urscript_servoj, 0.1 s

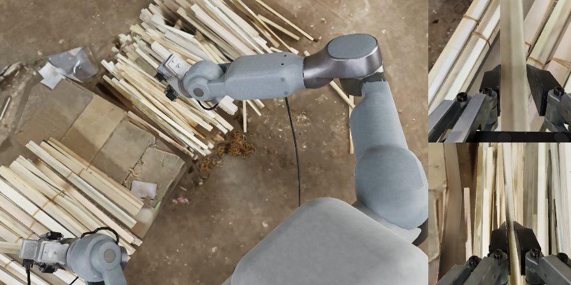R joints -5 51 -58 78 98 -29 32, 610 -172 194, 48 11 -87, 22 -98 0, 8. L joints 68 -66 -21 -119 -68 30 -82, 445 375 319, 52 50 -69, 69 -72 0, 26. Camera 117 66 1437, 21 -18 -96, -65 -76 0
servoj([-0.0791, 0.8831, -1.0076, 1.3682, 1.7019, -0.5094, 0.5577]) # right
rq_move(235) # right
servoj([1.1946, -1.1591, -0.3689, -2.0706, -1.1883, 0.5307, -1.4364]) # left
rq_move(191) # left

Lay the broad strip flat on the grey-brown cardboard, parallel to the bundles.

rq_move(255) # right
servoj([1.1941, -1.1603, -0.3705, -2.0749, -1.1884, 0.5309, -1.4397]) # left
rq_move(255) # left
